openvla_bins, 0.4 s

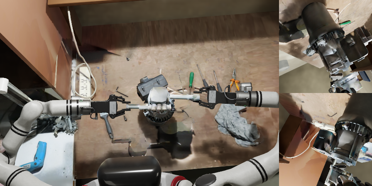R 221 14 860, -96 -4 28, -2 100 6, 27. L -48 50 854, 96 -1 28, 1 -100 -7, 21. Camera 1130, -2 -35 -94

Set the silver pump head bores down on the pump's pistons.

129 126 134 102 139 128 0 128 125 131 103 120 129 0
